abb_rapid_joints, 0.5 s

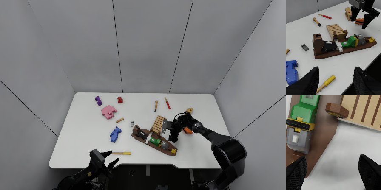R joints 26 101 -62 8 48 -60, 300 -136 92, 8 18 -98, 98 -18 5, 66. L joints -28 9 -16 -19 39 22, 123 185 218, 65 -61 -44, -68 -73 0, 43. Camera -101 59 970, 63 -2 -77, 0 -100 2
T_ROB_R: MoveAbsJ [25.8,101.1,-62.3,8.0,47.9,-59.6], vmax, fine, tool0;
T_ROB_R: g_MoveTo 65.8;
T_ROB_L: MoveAbsJ [-27.5,9.4,-16.3,-18.6,38.9,22.0], vmax, fine, tool0;
T_ROB_L: g_MoveTo 43.3;

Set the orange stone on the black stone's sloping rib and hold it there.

T_ROB_R: MoveAbsJ [22.9,110.5,-73.7,-7.9,60.0,-59.2], vmax, fine, tool0;
T_ROB_R: g_MoveTo 67.0;
T_ROB_L: g_MoveTo 43.4;
